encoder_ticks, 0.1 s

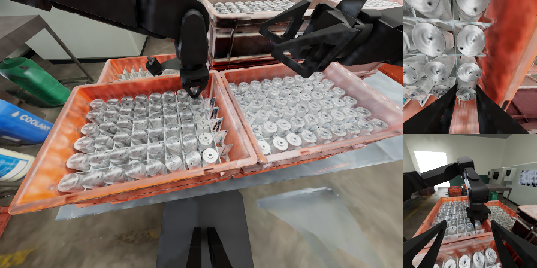R joints -97 61 101 -109 -86 42 -8, 464 -103 355, 1 100 0, 100 -1 1, 84. L joints 109 -22 -114 105 -81 1 70, 510 48 203, 7 2 -100, 98 19 8, 35. Torso joints 80. Base. Camera 218 25 444, 50 0 -87, 0 -100 0
946,2747,3195,811,1074,2525,1958,84,3293,1801,751,3239,1130,2056,2849,35,80,0,0,2048

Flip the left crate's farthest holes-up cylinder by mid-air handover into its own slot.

946,2747,3195,811,1074,2525,1958,84,3323,1797,768,3234,1163,2074,2878,18,80,0,0,2048
